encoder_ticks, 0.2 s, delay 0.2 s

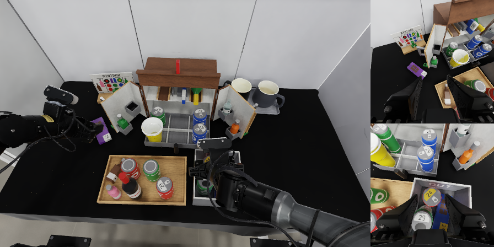R joints 54 81 -42 -42 40 76, 253 -124 97, 58 7 -81, 11 -99 0, 61. L joints -10 68 -54 -12 40 19, 322 230 193, 60 -23 -77, -35 -94 1, 57. Camera 21 -49 638, 57 1 -82, 2 -100 0
2658,2967,1567,1572,2508,2913,61,1935,2816,1434,1907,2507,2259,57

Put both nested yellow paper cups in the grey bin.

2587,2887,1533,1664,2570,2767,61,1895,2896,1408,1794,2472,2418,83
